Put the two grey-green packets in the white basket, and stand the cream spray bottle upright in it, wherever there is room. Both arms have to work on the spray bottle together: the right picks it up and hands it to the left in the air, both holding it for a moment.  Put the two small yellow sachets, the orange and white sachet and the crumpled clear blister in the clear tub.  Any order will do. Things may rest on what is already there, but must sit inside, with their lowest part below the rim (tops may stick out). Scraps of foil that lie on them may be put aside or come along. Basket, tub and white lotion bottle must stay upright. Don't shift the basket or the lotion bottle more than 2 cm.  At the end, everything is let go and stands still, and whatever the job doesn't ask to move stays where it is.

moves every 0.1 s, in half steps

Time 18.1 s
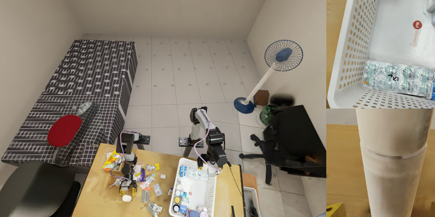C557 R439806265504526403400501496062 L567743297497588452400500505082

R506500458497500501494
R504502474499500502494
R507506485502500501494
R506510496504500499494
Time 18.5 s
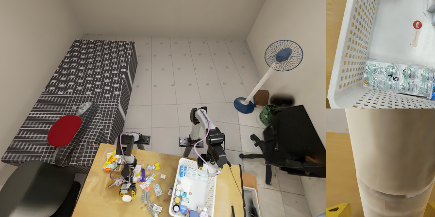C557 R439805261504523403400500496054 L567743297497588452400500505081

R506510496504500501494
R506510496504500501494
R504510495504502501494
R504510495504502501494 L489498501497510497500
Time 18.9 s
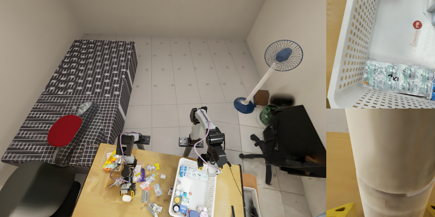C557 R439805261504523403400500496045 L567743297497588452400500505081

R506508496504500501494 L479496499494520494500
R504508495504500501494 L466494501491534490500
R504508495504500501494 L456490500485544487500
R504508495504502501494 L452484499482550485500
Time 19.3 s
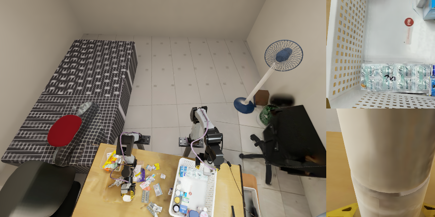C557 R439805261504523403400500496037 L562743297494587451402505520081

R504508495504502501494 L450484498482552485500
R504488495504502501494 L451484496482554485500
R504470495504502501495 L449486495482554485500
R509442499501500503495 L449486495482556485500
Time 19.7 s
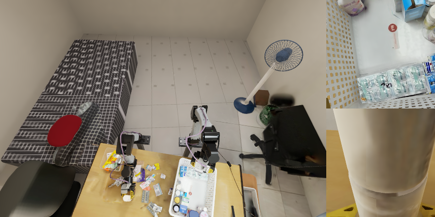C557 R439805261504526403400501496036 L555742297488584448411514543081

R515416499497498503507 L446484497479556487500
R528402503489494509500 L446484497479556487500
R541406510485490512500 L446484497479556487500
R553422518482484517500 L446484497481556487500
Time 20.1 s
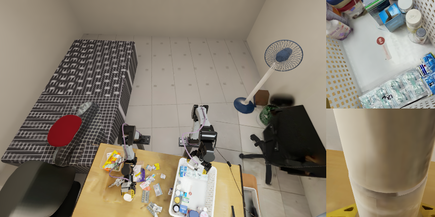C557 R444791262508520402400498492036 L548741297480582446426524563081

R559434526480480521500 L446484497481556487500
R564434528477476524500 L446484499481556487500
R570424525470474526500 L446484499481556487500
R572410524464470526500 L446482497481556487500
